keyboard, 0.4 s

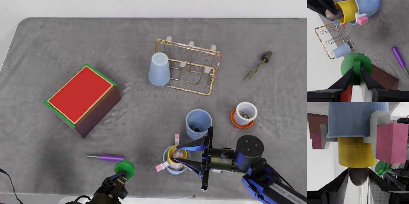R 55 697 182, -96 18 19, -20 -1 -98, 30. L -96 649 113, 33 58 75, -52 77 -37, 11. Camera 864, -2 90 44, 100 3 0

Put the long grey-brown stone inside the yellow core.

R> d1 z14 L> d8 r5 w3 k3 q2 j1 x11
